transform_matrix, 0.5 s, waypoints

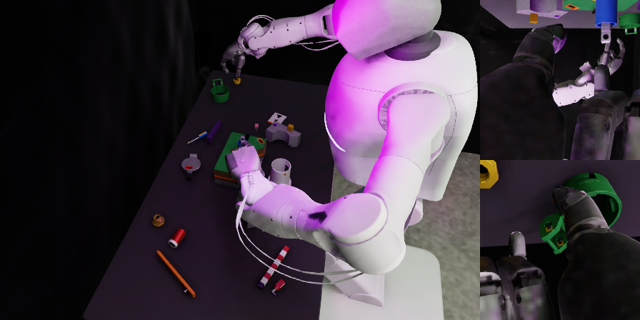R 568 -447 77, -1 -3 -100, -78 63 -1, 46, tips -53 -66 202, -50 -121 201, -28 -77 98, -6 -78 91, 12 -85 82. L 375 129 180, 13 -65 -75, 71 -47 53, 43, tips -51 71 198, -49 123 198, -26 79 99, -6 81 93, 13 87 83. Camera 227 890 994, 16 -67 -72, -97 -22 0
right matrix: -0.626 -0.779 -0.007 0.568 -0.779 0.626 -0.028 -0.447 0.026 -0.012 -1.000 0.077; gripper: 0.046; thumb: -0.053 -0.066 0.202; index: -0.050 -0.121 0.201; middle: -0.028 -0.077 0.098; ring: -0.006 -0.078 0.091; little: 0.012 -0.085 0.082
left matrix: 0.692 0.710 0.130 0.375 0.599 -0.465 -0.652 0.129 -0.402 0.529 -0.747 0.180; gripper: 0.043; thumb: -0.051 0.071 0.198; index: -0.049 0.123 0.198; middle: -0.026 0.079 0.099; ring: -0.006 0.081 0.093; little: 0.013 0.087 0.083

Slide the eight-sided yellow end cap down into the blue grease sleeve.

right matrix: -0.718 -0.697 -0.002 0.552 -0.697 0.718 0.002 -0.495 0.000 0.002 -1.000 0.071; gripper: 0.049
left matrix: 0.692 0.710 0.131 0.375 0.601 -0.466 -0.650 0.130 -0.401 0.528 -0.749 0.180; gripper: 0.045; index: -0.049 0.122 0.198
